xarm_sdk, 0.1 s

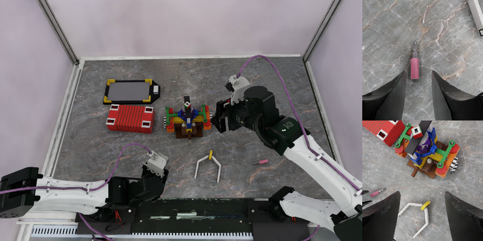R 258 -98 246, 66 56 -50, 54 -82 -21, 59. L 126 108 43, 72 -42 -55, -50 -86 1, 32. Camera -172 6 956, 50 3 -86, 1 -100 -3
right.set_servo_cartesian([258.2, -97.6, 246.5, -157.3, -56.9, 14.2])
right.set_gripper_position(600)
left.set_servo_cartesian([125.6, 107.5, 43.1, 178.8, -56.5, -29.2])
left.set_gripper_position(320)

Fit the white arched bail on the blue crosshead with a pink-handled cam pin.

left.set_servo_cartesian([132.0, 100.8, 32.2, 177.3, -56.4, -29.4])
left.set_gripper_position(327)
